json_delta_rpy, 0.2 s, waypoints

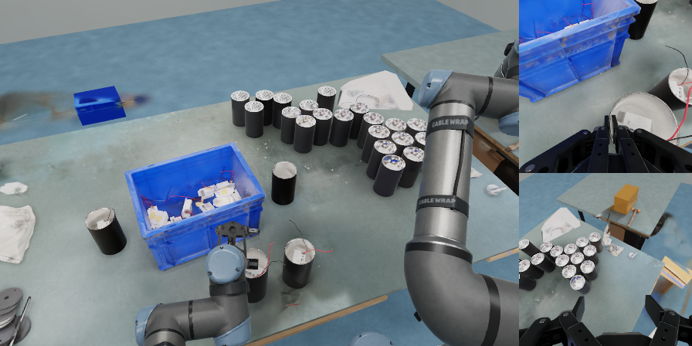R 344 -709 574, 36 -46 -81, -83 -56 -4, 88. L 343 0 218, 47 -18 -87, -38 -93 -1, 7. Camera -164 113 1103, 66 -24 -71, -34 -94 0

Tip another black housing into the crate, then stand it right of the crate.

{"right": {"rotation": {"roll": 0.1, "pitch": 0.1, "yaw": 0.0}}, "left": {"position": {"x": 4.0, "y": 0.3, "z": 32.7}, "rotation": {"roll": 1.5, "pitch": -1.3, "yaw": -1.0}, "grip": 0.00}}
